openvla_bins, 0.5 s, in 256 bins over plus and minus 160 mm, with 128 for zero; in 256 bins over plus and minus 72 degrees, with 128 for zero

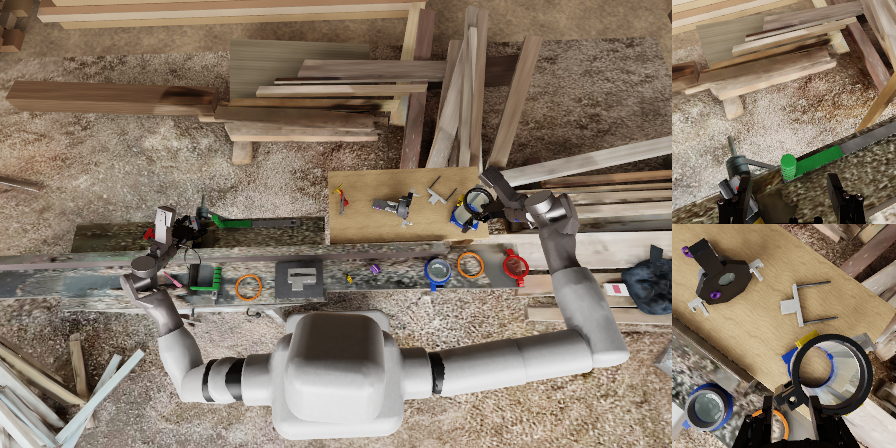R 451 -41 1157, -26 -2 96, 78 -60 20, 34. L -462 -5 1214, 26 -53 80, 94 31 -10, 70. Camera 1349, -1 -32 -95

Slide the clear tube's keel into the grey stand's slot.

125 121 140 124 130 125 119 128 128 128 128 128 128 255
